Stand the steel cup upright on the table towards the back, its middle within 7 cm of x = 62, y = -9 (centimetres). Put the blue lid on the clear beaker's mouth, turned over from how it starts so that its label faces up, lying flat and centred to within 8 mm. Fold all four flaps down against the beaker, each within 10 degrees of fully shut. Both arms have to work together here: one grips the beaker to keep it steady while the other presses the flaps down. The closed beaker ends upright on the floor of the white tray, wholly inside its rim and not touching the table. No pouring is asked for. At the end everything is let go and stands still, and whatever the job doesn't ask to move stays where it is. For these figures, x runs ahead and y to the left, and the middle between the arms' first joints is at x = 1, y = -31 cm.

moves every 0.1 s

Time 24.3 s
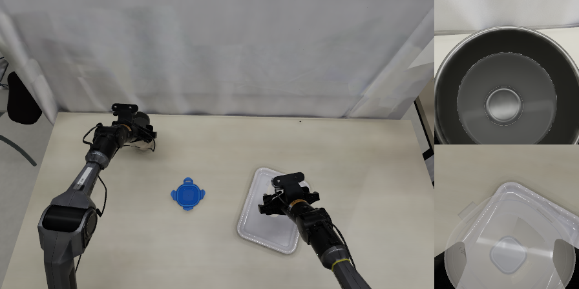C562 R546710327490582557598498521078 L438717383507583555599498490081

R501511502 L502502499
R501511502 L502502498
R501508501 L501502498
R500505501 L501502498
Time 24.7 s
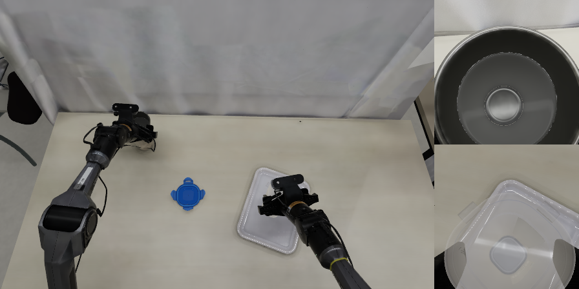C562 R546712327490581557598498520078 L439717383507583555599498490081

R500503501 L501502498
R500503501 L501502498
R500503501 L500502498
R500503501 L501502498
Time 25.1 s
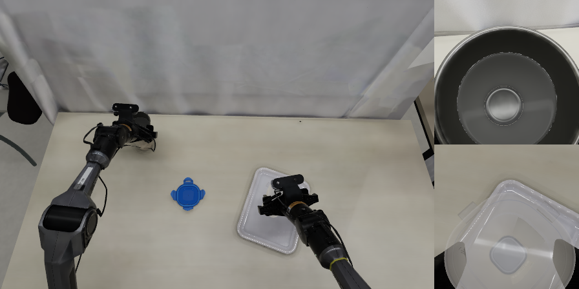C562 R546713327490581557598498520078 L439717383507583555599498490081

R500502501 L501502499
L500502499
L500502499
L500502499
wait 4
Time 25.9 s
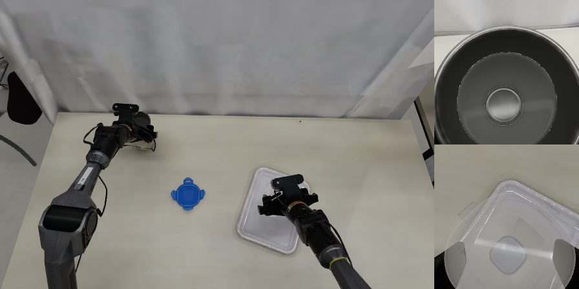C562 R546713327490581557598498520078 L439717383507583555599498490081

R500501500499500500522 L500501499500500500519
R500501500499500500522 L500501499500500500519
R501500500500500500513 L500498501501500499512
L498488506504499499500
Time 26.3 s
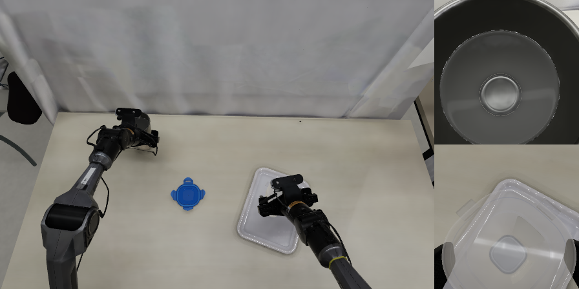C562 R546713327490582557598498520098 L440722381508586550599497489099

L497483508505499499500
L497484507505499500500
L498485507505500500500
R501481492 L497470492504500500500
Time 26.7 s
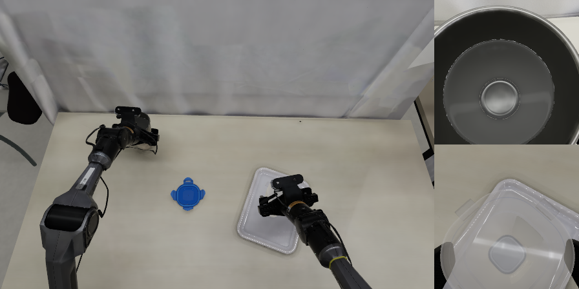C562 R546713327490582557598497521098 L440719381508585553599497489099

R503463485 L495456476
R504454481 L499461466500502501500
R503454480 L503474464497504501500
R502463482 L506491467495504502500
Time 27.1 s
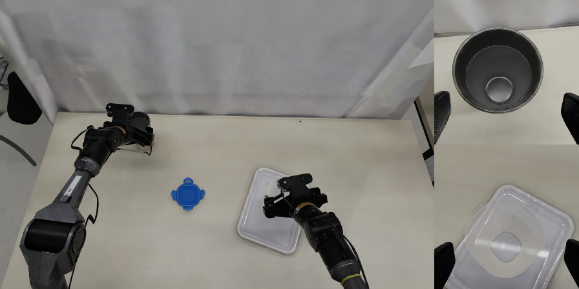C562 R548699322490581558598497520098 L440704373509582556599498487099

R501479488 L513510466492507502500
R499491493 L521521465491509502500
R498497496 L526526464491512503500
R498497497 L519520474493508502500
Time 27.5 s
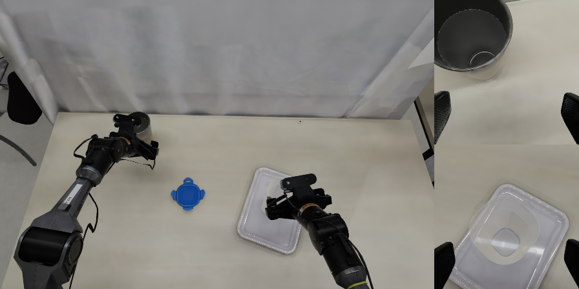C562 R548696320491581557598497520098 L445708363512587548597499478099

R498497498 L519518476494508502500
R498497498 L521519474494509502500
R499497499 L524522469493511503500
R499498499 L519518476494509502500
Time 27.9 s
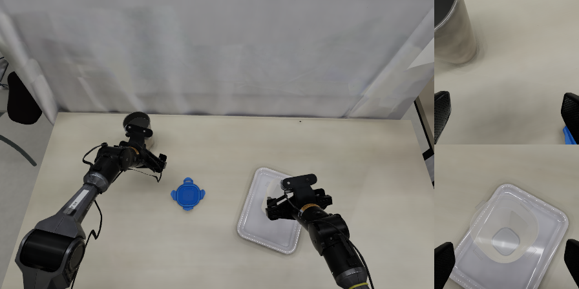C562 R548695320491581557598497520098 L452713355514590542595500468099

L520518476494509502500
L523520474494510502500
L526523470492512503500
L520519476494509502500
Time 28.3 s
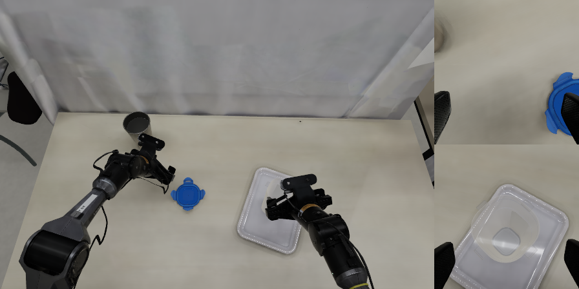C562 R548695320491581557598497520098 L459718347516592536590500457099

L521519476493509503500
L523523473492511503500
L524525471491512504500
L519524474491510504500
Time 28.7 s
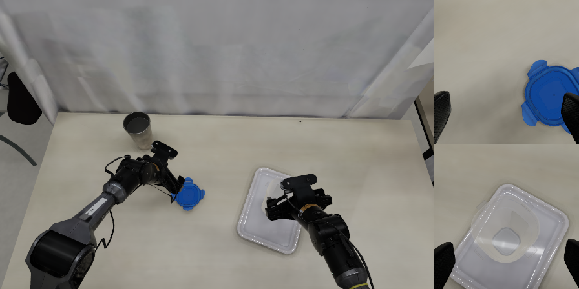C562 R548695320490581557598497520098 L467721341518594530585501447099

L515524476491508503500
L513522478492507503500
L511521480492507503500
L510520480493506503500
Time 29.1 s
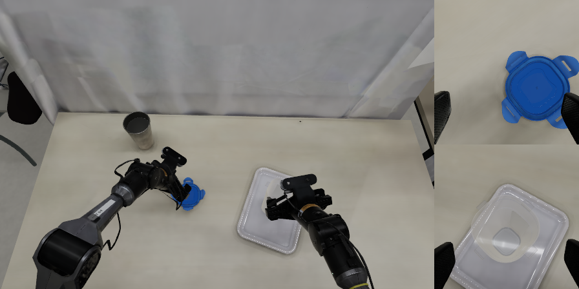C562 R548695320490581557598497520098 L472724337518595525580500441099

L508518482493505503500
L506517484494504503500
L505516485494504503500
L504515486494504502500
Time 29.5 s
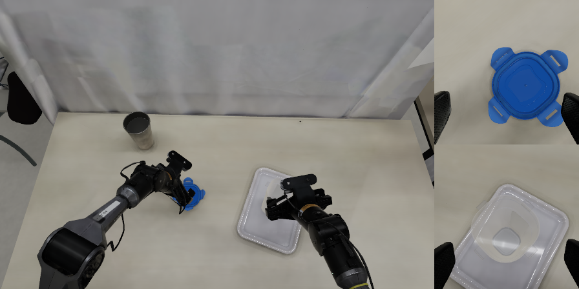C562 R548695320490581557598497520098 L474726334518596522578500437099

L503515487494504503500
L503515487494503503500
L502513489495502502500
L501510491496501502500
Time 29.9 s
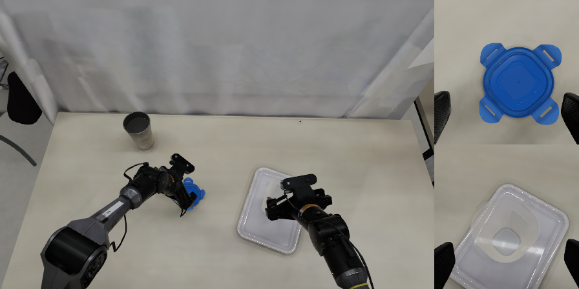C562 R548695320490581557598497520098 L476728333518596520576499435099

L499509493496501501500
L499509493496501501500
L498509494496501502500
L498509494496500502500
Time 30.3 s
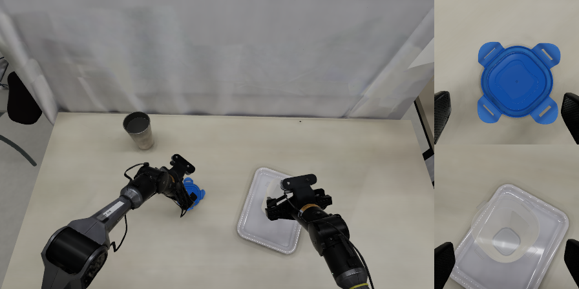C562 R548695320490581557598497520098 L476729332518597518576499435099

L498507495497500501500
L499504497
L500502498
L500501499
L500501499
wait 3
L506509500
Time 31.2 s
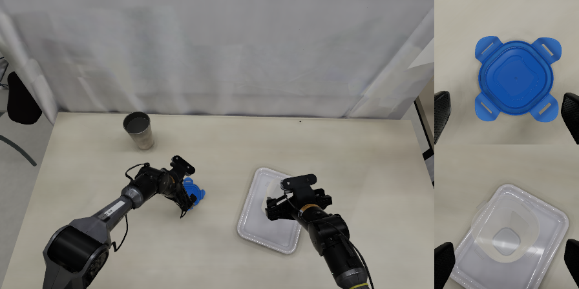C562 R548695320490581557598497520098 L476730331517597516576498435099

L511515501
L515518502
L515513505
L510509508
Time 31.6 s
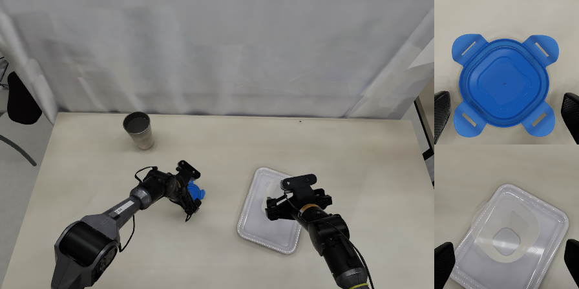C562 R548695320490581557598497520098 L479737330516598514575497434099

L506507508
L503506508
L503506507
L503506505
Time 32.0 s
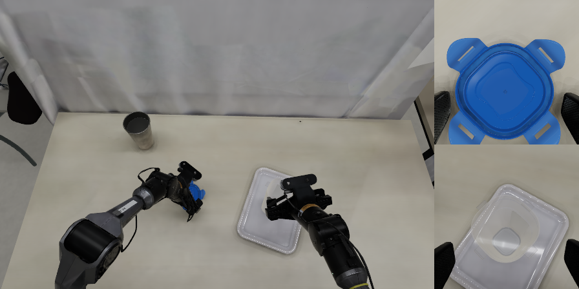C562 R548695320490581557598497520098 L480740331516598515575497434099

L503507504
L503506504
L502504503
L501502502
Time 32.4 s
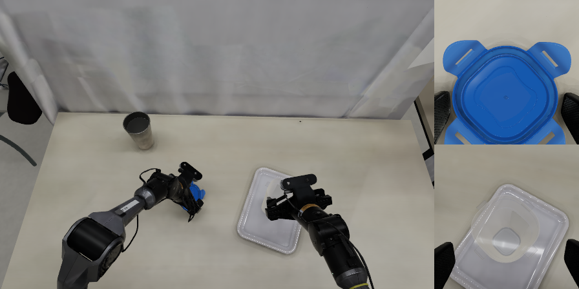C562 R548695320490581557598497520098 L480742331517597515576497435099

L501500502
L501500502
L501500502501500500495
L501500502501500500495
L501500502501500500490
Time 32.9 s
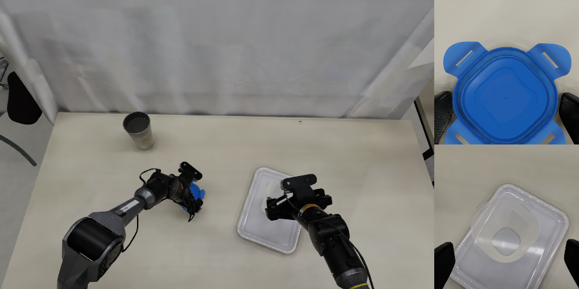C562 R548695320490581557598497520098 L480742331517597516576497435093

L501500501501500500490
L500500501500500500490
L500500500500500500490
L499500500500500500495
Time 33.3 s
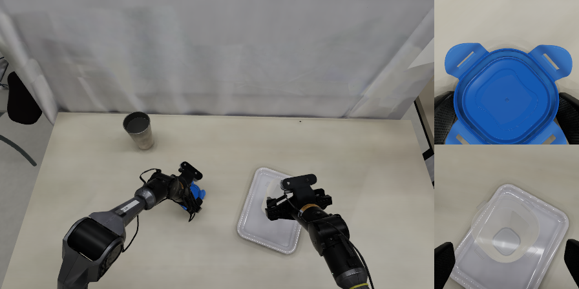C562 R548695320490581557598497520098 L480742332517597516576498435087

L499500500500500500495
L500500500500500500495
L500500500500500500505
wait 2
L500485501502499500500
L501470502503499499500
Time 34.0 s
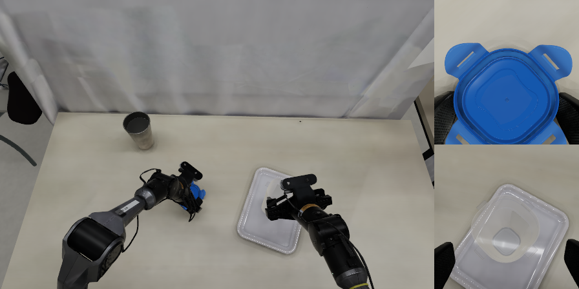C562 R548695320490581557598497520098 L480741332517597517576498435087

L501470502503499499500
L504466504509497496500
L507464506514495493500
R493498494496503507500 L511460507518494490500
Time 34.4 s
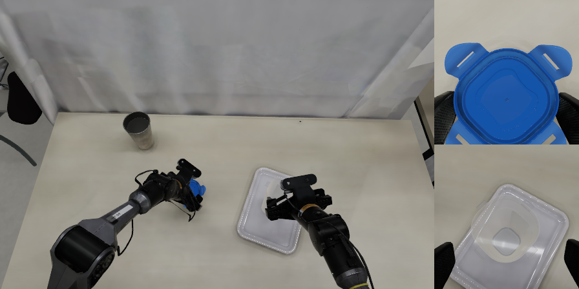C562 R548695320490582557598498520098 L481732332520595526578500438087

R485497487493505513500 L513457509521494487500
R479494482491507518500 L515455506521495485500
R477492481490507521500 L515454504521495484500
R476490481490507521500 L516452500520496483500
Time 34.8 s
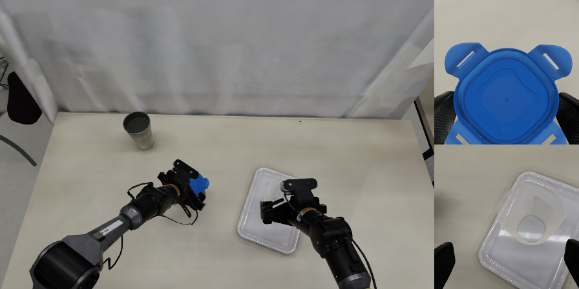C562 R541694314478584550598518513098 L485720332531583546582501442087

R475489481490507521500 L516450496519497481500
R475488482490507521500 L516449492519497482500
R483492488493505515500 L511463495513500485500
R483491488493505514500 L510463493512501484500
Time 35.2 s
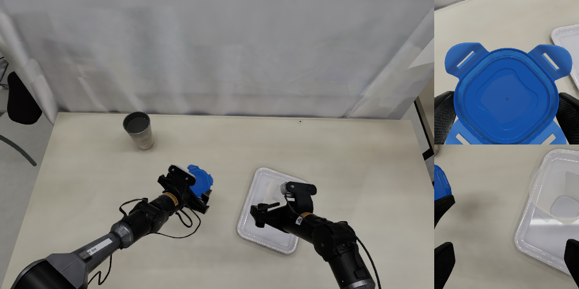C562 R534691309464582544592538504098 L489708329542568560583497445087

R488493492495503510500 L507472495508501488500
R485491490493504513500 L510465489509503485500
R481489488492504516500 L512459484511504483500
R484490490494503513500 L510464486510503485500
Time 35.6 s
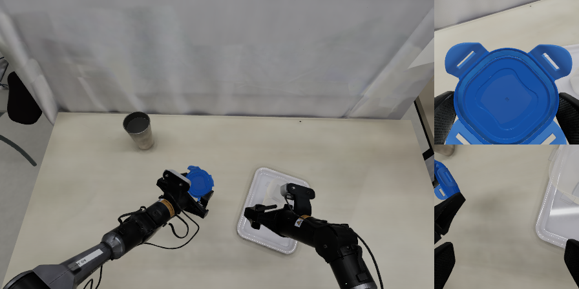C562 R529689305454580539586551497099 L490700324553556564581491442087

R483489489493503514500 L511462483510504484500
R481488488492504516500 L510460479510504482500
R484490489493503514500 L508464482508504484500
R483489489493503514500 L508462479508505483500
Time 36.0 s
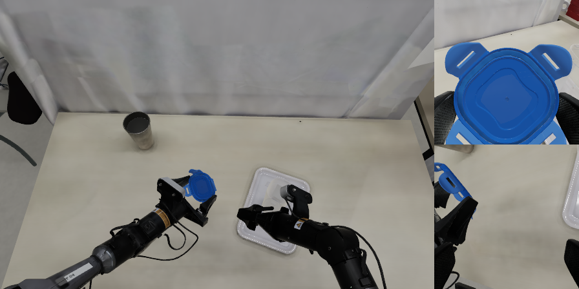C562 R523684302443574536577564491099 L492692318563541566576483438087

R482490487492503515500 L507461475507506482500
R485492488492503513500 L507465476507506484500
R484491488491502515500 L506465474507507483500
R483489487491502516500 L505464470507507482500
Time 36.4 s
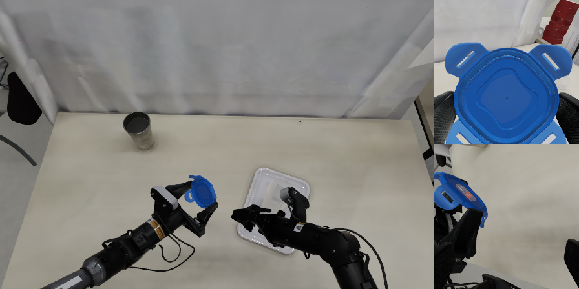C562 R518681299433567533565574484099 L493683310573526564569474432087

R484491488492501514500 L504467472506507484500
R485489488492501515500 L503466470505508484500
R484488488491501516500 L501466467505509483500
R486489489492501514500 L501470469504509485500
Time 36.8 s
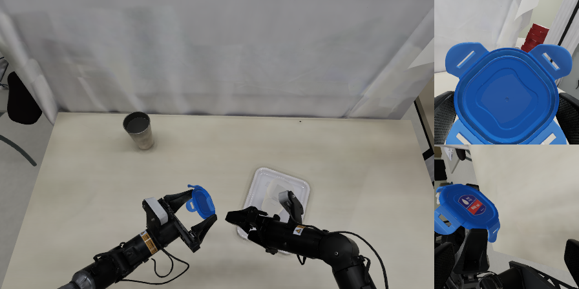C562 R513676295423557529552582477099 L493675300581511558558467426087

R487488490492501515500 L500469467504510484500
R487486489492501516500 L498469464504510483500
R488488490493500515500 L498472466504509485500
R490488491493500514500 L497474468503509486500
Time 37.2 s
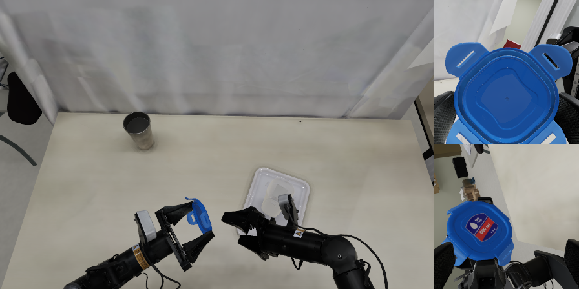C562 R509672292415545527537588470099 L491669290586497550545461420087

R491489493494500512500 L496476471503509487500
R493490494495500511500 L495478473502508488500
R494491494496500509500 L496481476502507490500
R495493495496499508500 L497483480502506491500
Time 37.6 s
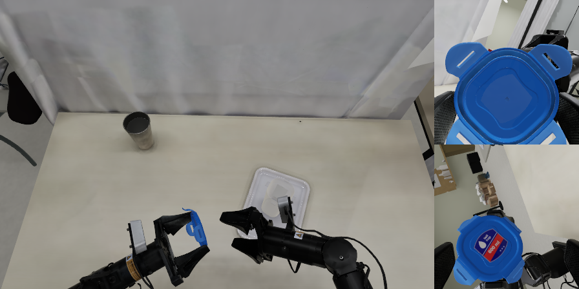C562 R506668291411537526527590466099 L490664283589487544535457417087

R496493495496499508500 L498487488502504494500
R496493494496499508500 L499490492502503496500
R496493495496500508500 L499492495502502497500
R497493496497500508500 L499493497
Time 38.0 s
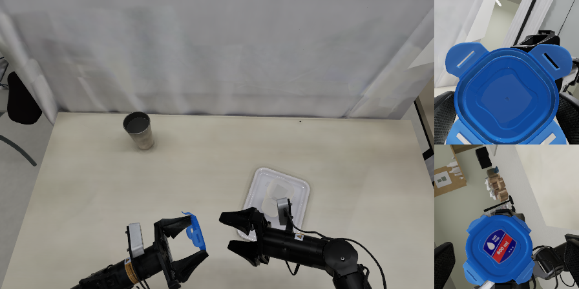C562 R505666290408530525519591463099 L489663281590484541531457415087

R497493496497499508500 L499493497
R496493495497499508500 L499494498
R498495496498499505500 L499495498
R499498497498500503500 L499496499
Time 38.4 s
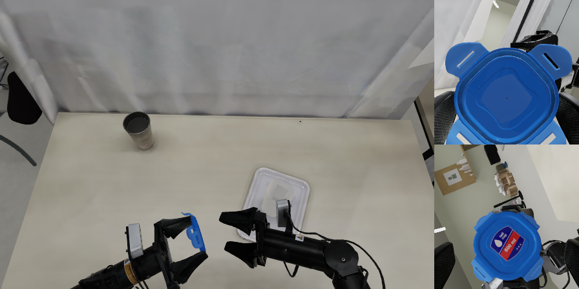C562 R504663289406524524513591461099 L489662280590483540530457415087

R499500498 L500498499
R499501498
hold
hold
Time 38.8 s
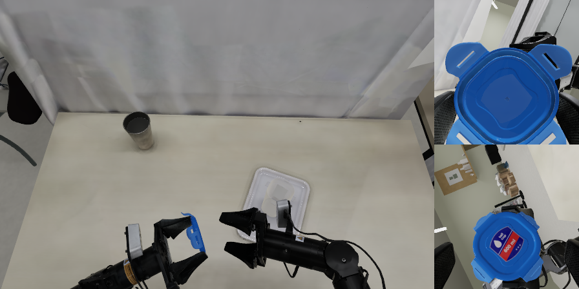C562 R504663289406523524513591461099 L489661280590482540529457415087

hold
hold
hold
hold
R488501500
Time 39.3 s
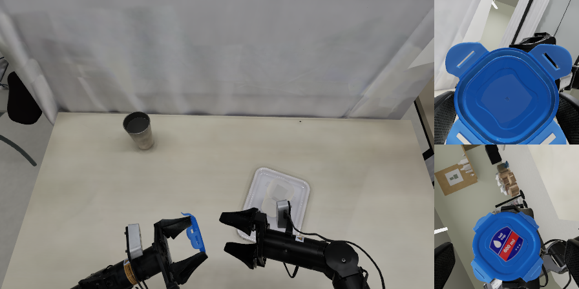C562 R503663288406523524512591460099 L489661280590482540529457415088

R479501500
R476501502
R479502507
R486501508
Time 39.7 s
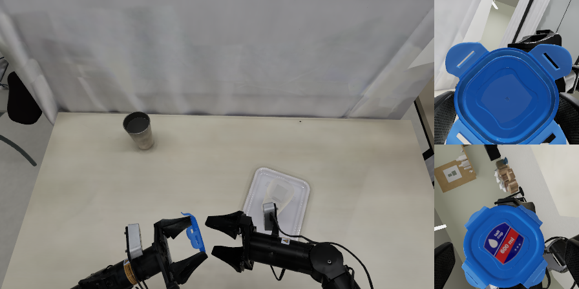C562 R496664287405523522513591460099 L489661280590482540529457415088

R488499506
R489499505
R489499504
R490499504
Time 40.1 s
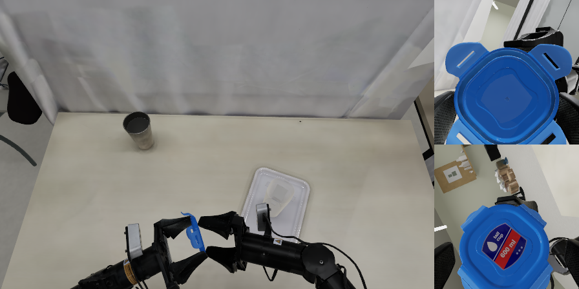C562 R493664286405523523512591459099 L489661280590482540529457415088

R490499505
R491499505
R491499505
R493499505
